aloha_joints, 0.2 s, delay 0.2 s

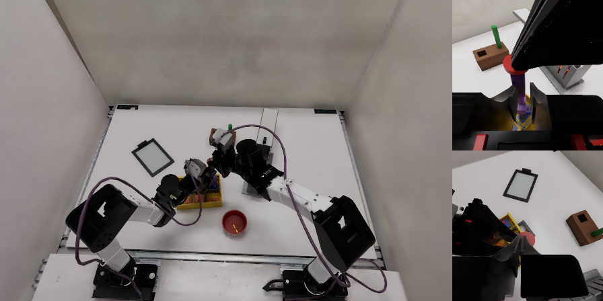R joints 39 93 60 15 -21 -7, 341 42 204, 47 83 -30, 87 -49 1, 0. L joints -35 97 27 68 2 0, 347 46 139, 79 -62 -4, -62 -79 0, 18. Camera -127 -36 968, 56 3 -83, 4 -100 -1
[-0.618, 1.701, 0.471, 1.187, 0.043, 0.003, 0.21, 0.677, 1.632, 1.040, 0.267, -0.365, -0.114, 0.00]

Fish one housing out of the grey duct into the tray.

[-0.616, 1.588, 0.490, 1.111, 0.049, 0.006, 0.00, 0.677, 1.638, 1.081, 0.056, -0.355, -0.110, 0.00]
